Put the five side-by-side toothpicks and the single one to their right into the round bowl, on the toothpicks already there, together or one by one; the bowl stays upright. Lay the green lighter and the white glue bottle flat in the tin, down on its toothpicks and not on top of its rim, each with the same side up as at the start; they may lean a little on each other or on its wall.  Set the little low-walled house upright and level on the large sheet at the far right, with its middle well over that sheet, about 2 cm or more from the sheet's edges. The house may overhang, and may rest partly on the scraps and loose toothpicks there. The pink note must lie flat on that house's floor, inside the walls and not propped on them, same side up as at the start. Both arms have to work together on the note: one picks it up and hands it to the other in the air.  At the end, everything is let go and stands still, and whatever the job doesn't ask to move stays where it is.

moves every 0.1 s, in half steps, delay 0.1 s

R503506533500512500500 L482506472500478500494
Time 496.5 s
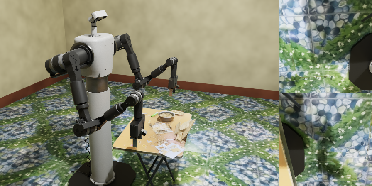C521 R495706586497600503470502405080e431685601 L567705784498600501464500407080e503686804

R507512563497526499500 L462514446500454500494
R513518602499538498494 L439524411497436499488
R514522624499546498494 L425528391499422498489
R516522636501546497493 L417530381498422501486
R515522639502546499494e496508614 L417530381496422501488e408504414
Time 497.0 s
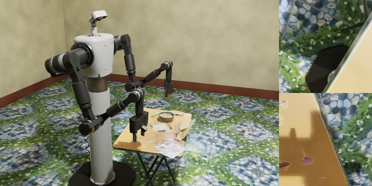C521 R498709607498600501441500420074e432688618 L554709766500600502521502402062e491689787

R515522637502548499494e491502605 L416530381496420501486e417504440
R514522635499546498495 L418530389499422498488
R513522638500546500493 L435524413500440500490
R513522638502546499495e485488590 L451520439500458500494e484508508
R513522638502546499494e484488574 L477510470500478500500e505508520
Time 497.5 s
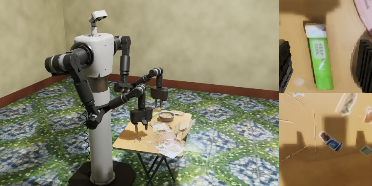C521 R503716646500600501408500461064e430688649 L534716736500600499582499442040e474690775

R512522629498546501495 L494504496
R508516605500536500495 L503500503
R506510583502524499500e497492527 Le525506529
R504504541502512499500e502500493 Le525506529
L506502506
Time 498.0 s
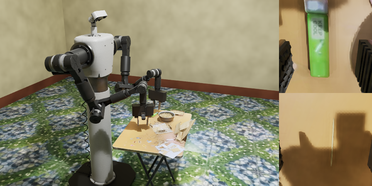C521 R504720670499600501401499489057e428684663 L533717736500600500582500443040e476691778

R502502495
R501502497
hold
hold
hold
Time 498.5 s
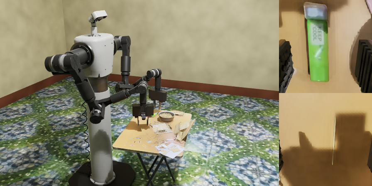C521 R504720670499600501401499489057e428685662 L533717735500600499582500443040e477691780

hold
hold
hold
R496512506500502500482 L486526490
R490522514500504500482 L473554478500498500500
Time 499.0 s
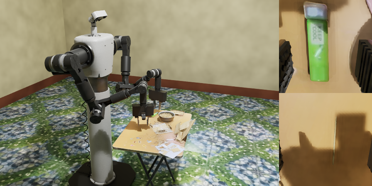C521 R505720670500600501401500490051e427685661 L532717735500600499582499443040e477692780

R486526515500502500476e489516470 L469560477e489516534
R488528515500502500480e495518455 L471554478501498502500e503514539
R494532500496500501492 L487530494
R494534502 L494508502
R496522501e497508473 Le522502520
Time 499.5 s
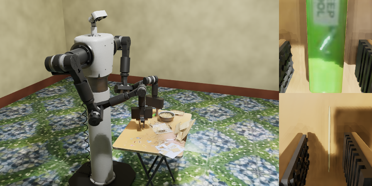C521 R503728673500600500400500492022e425688657 L527729730499600499583500445040e474694786

R496508501e501506474 Le522502520
R502500493 L506500504
hold
hold
hold
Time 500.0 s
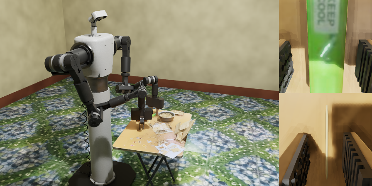C521 R502729673499600500400499492022e425688654 L527729731500600500583500445040e477695788

hold
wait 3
R500502500 L500502500
R500504500 L500504500
R500506500e507506466 L500504500e525500523
R500504500e510506456 L500504500e532500529
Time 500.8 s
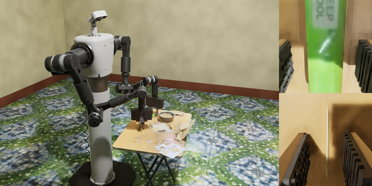C521 R502730674499600501400499492022e425689653 L526729729499600499584500445040e478695789

R502504493 L506504504
R501504497 L501504502
R500504500e505502473 L500504500e519500519
R500504500e508502468 L500504500e527498522
R502504493 L504504505
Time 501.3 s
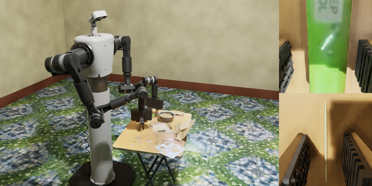C521 R502731674499600501400499492022e427689647 L526730730499600499584500445040e482695793

R500500500 L500500500
R500500500 L500500500
R500500500
R500498500
R501496502
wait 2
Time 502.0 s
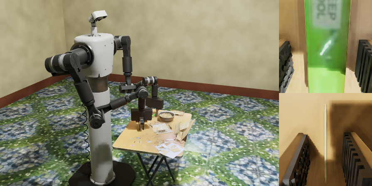C521 R502731674499600500400499492022e428689645 L527730730500600499583500445040e484694795

R500504500
R500506500
R500504500
Re504500486 Le510498509
R500502500500500500494e504500488 L500502500500500500494e510498509
R501502497500500500494 L503500501500500500494
R500500500500500500490 L500500500500500500489
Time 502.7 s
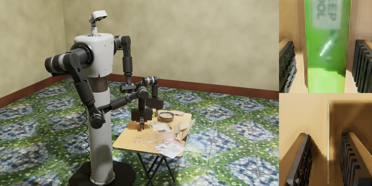C521 R502731674499600500400499492019e428689643 L527730730500600499584500445035e485694795

R500500500500500500494 L500500500500500500489
R500500500500500500493 L500500500500500500489
R500500500500500500495 L500500500500500500489
R500500500500500500495 L498500501500500500489
L500500500500500500494
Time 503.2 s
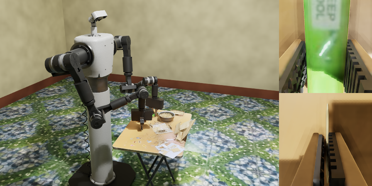C521 R502731674499600500400499492001e428689643 L527730730500600499583500445022e485694795

L500500500500500500494
L500500500500500500494
L500500500500500500504
R500500500500500500504
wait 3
R500472500 L514476504
R500442500 L528452507
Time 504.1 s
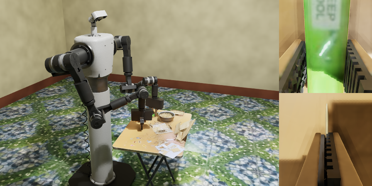C521 R501730674499600500400499492001e429688643 L527730730499600500583500445022e487694796

R525434517502494493500 L554452509499520498500
R546436535502486489500e553472494 L575462514499542498500
R569452556504478486500e564464494 L583478519501560497500e598460544
R592468569504472482500 L581490520501574497500e597456553
R595472577503470480500 L581494526501576497500
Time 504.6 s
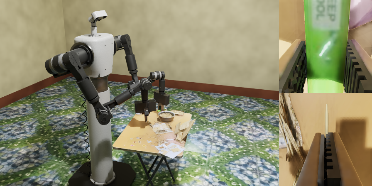C521 R513717682507600503402507480001e440682644 L542721733499600499556500417022e503686800

R593474577504472482500 L581496524501574497500
R594484579504478486500e565442515 L581496524501576497500
R594490579503484490500e571432520 L579494525501576497500
R581498562501488491500 L567494521501560497500
R564504556502492493500 L553496517501546497500
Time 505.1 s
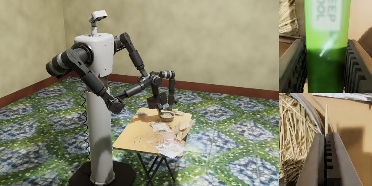C521 R540714704521597510412523459001e455668650 L562721738499600499480499402022e523673811

R538520535 L529496511501524497500e512486504
R520534521e523474494 L510498505e499500496
R508520510e518484485
R504502494
hold
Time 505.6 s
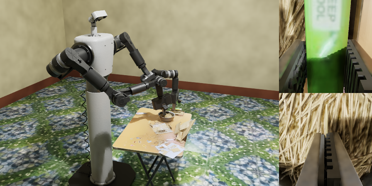C521 R545719710521597511413524458001e460662652 L567720740500600500470500405022e527670813

hold
hold
R500500500500500500514 L505512496
R500500500500500500512 L513526493
L511528494501498502500
Re514490480 L506526498
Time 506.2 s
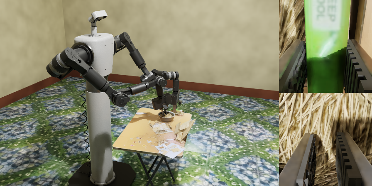C521 R546719710521597511413524458013e461661652 L568724739500600500470500405022e527670812

Re517486475 L502514499500500500514
R504500492 L500502500500500500509
hold
hold
hold
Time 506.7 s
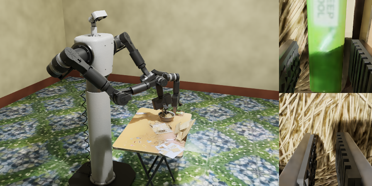C521 R546718710522597510413524457013e462660650 L568726739500600500471500404031e526670812

hold
hold
hold
hold
hold
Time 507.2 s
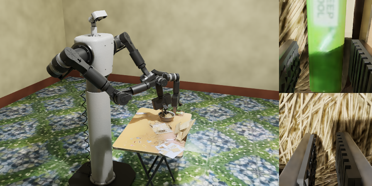C521 R546719710522597510413524457013e463660648 L568726739500600500471500404031e526670812

R495474493
R489446487497502503500
R464462445486510509509
R436486408479516512509e498516446
R426500393477516512512e494522434
R426502386474516516510
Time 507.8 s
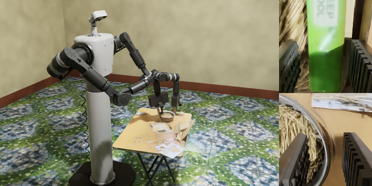C521 R535711696514599498408512463025e463661642 L568726739500600500471500404031e526670812

R443502410479514514507
R458502434486510509505
R478502468492504503500
R495502493
hold
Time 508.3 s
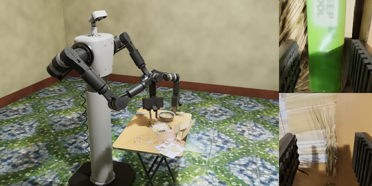C521 R523712678505598483404499471036e460666631 L568726739500600500471500404031e526670811

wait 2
R495526504519500506500 L494476500
R490550508538502512500 L487450500502498499500
R489566498524504508500 L445462494504488501500
R494570494 L404480492507478502500
R494554500 L379490488508476504508
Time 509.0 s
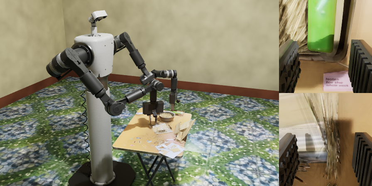C521 R522722679500600500404500472036e456670629 L561719739499600503478503402031e524672810

R496538499 L375494489508476504508
R497520499 L373494488508478504507e420556454
R497506499 L371494488508478504505e409556445
L369494483508476506506
Re507492489 L372492486508476506500
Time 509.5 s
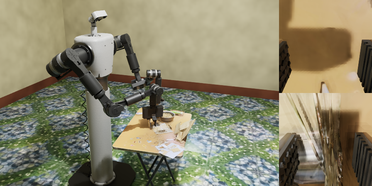C521 R521728680500600500404500472036e454672629 L528717738496599512503512401045e507685800

Re509492488 L400494487505482502500
L425496491503488503500e436522468
R501500502500500500494 L462498494e461512480
R499500503500500500494 L485502495
R500500500500500500489
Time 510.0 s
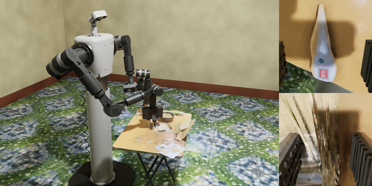C521 R521729679499600500404499472031e454672628 L508715735492598515515516402047e492691791

R500500500500500500489
R501500502500500500489
R500500500500500500489
R500500500500500500491
R500500500500500500492
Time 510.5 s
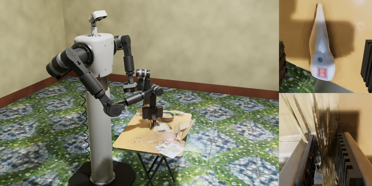C521 R521729680499600500404499472012e455672628 L508715735492598515515516402047e492691791

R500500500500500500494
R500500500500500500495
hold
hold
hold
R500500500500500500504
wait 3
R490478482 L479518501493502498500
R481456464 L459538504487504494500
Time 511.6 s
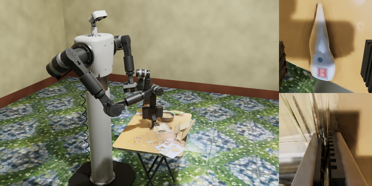C521 R520727678499600500404499472004e454672624 L507716735493599512515513402047e485692792

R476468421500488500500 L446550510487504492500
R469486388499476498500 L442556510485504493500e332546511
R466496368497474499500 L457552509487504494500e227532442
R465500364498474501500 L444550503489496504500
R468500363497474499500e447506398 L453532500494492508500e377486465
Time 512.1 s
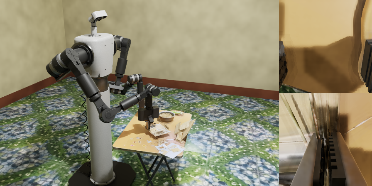C521 R513721656500600501411500454004e448673605 L499727736502600501511501401047e456699793

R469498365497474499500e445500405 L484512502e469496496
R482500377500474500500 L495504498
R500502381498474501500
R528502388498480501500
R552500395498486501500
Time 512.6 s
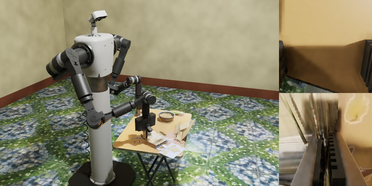C521 R510722621499600501428500430004e440669582 L496730736499600500513500401047e443698790

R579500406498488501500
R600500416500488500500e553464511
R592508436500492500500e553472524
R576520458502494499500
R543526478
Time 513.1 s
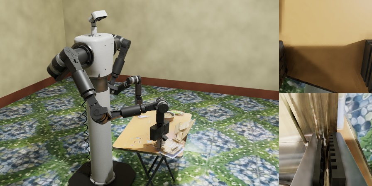C521 R532725601499600500437500423004e448661580 L496730736499600500514500401047e443698790

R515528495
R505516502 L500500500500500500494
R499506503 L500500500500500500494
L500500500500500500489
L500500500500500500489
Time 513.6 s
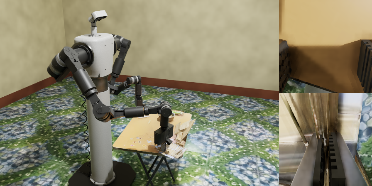C521 R535728600500600500436500423004e451660582 L496730736499600500514500401040e443698790

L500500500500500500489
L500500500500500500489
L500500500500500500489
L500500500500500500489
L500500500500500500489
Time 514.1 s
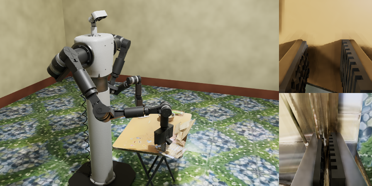C521 R535728600500600500436500423004e451660582 L496730736499600500514500401016e443698790

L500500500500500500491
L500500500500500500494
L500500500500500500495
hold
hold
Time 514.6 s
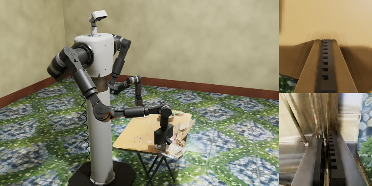C521 R535728600500600500436500423004e451660582 L496730736499600500514500401000e443697789

hold
R500500500500500500519 L504474499500500500506
R500500500500500500519 L507448495501500502506
R500498500500500500507 L527450467502494516519
L566460451506494523518
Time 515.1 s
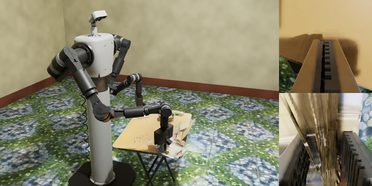C521 R534728600500600500436500423022e451660582 L497723733493600501514502401015e449693780

L584460449511494526523e677468454
L589460447511494526519e671452456
L580466457509496520516
L562472465508496516512
L531484480505496509500e557472488
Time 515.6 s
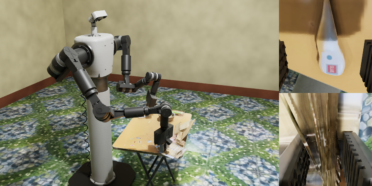C521 R534728600500600500436500423022e451660582 L514716723471595510516515402048e480686771

L515492495e524492502
L505498502
hold
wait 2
R500470500 L477518502495502485500
R501440502 L454536501487502470500
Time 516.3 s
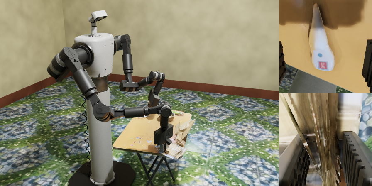C521 R534727600499600501437500423022e450660582 L516715721471595510517515403049e485684771

R471438519 L430554506485502465500e445562596
R434448536 L422562508485504459500e444560613
R431468558500508500500 L441556514495506474500
R441482578502518499500 L455548510500502494500
R463484600509536501506e493550558 L482528504
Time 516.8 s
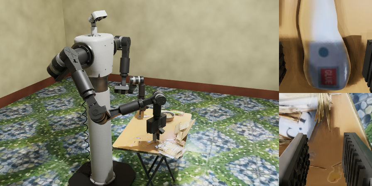C521 R521713612500600501430500428022e446664582 L501729721500600499519499402049e473696790

R482484612513554502506e505552585 L493514505
R493482630515558501506 L498504501
R496482633513558502500
R497478637513558502505
R496478639515556501500
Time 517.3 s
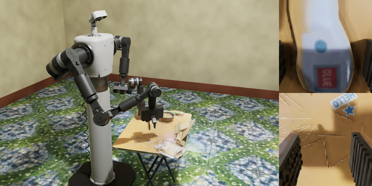C521 R518709640501599510404504473033e447674601 L500730721500600499519499402049e471697791

R497478637515556501506
R495478635516558503505e490526633
R496476637515556501505e484520635
R494478638517556500500
R493482606513542502500
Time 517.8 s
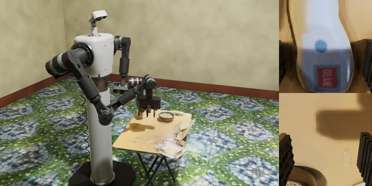C521 R518703674509598519405503531043e446680631 L500730721500600499519499402049e471697791

R494486579509528501500
R498492541504514501500e504496505 L502500499500500500494
R496498514e512496473 L500500500500500500494
R502502493 L500500500500500500489
L500500500500500500489
